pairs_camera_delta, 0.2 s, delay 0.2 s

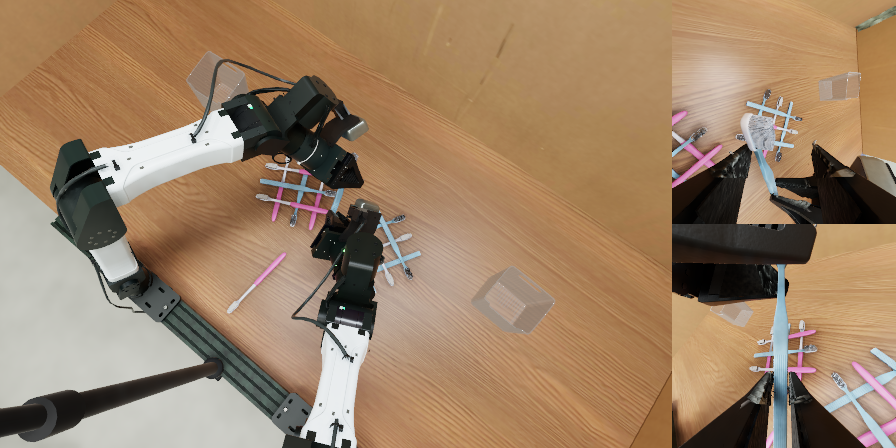R -4 -14 816, -21 -69 69, 86 20 47, 11. L 26 -89 791, 66 36 66, 50 44 -75, 55. Camera 946, 1 -26 -97

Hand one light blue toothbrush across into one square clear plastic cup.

R: position x=-1 y=-4 z=-8 rotation rx=+2.1 ry=-0.3 rz=-2.0 grip=-11 | L: position x=-9 y=+4 z=+13 rotation rx=-1.1 ry=-2.6 rz=-0.9 grip=-1
